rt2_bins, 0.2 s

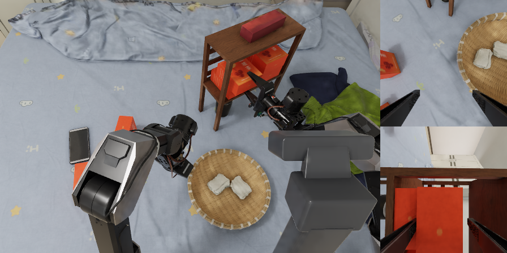R 547 -37 271, 86 52 1, -1 0 100, 71. L 299 215 156, 14 -2 -99, -54 -84 -6, 80. Camera 0 194 876, 53 -4 -85, -4 -100 2

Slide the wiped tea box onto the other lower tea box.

0 122 125 127 128 128 128 61 128 149 131 124 122 143 36
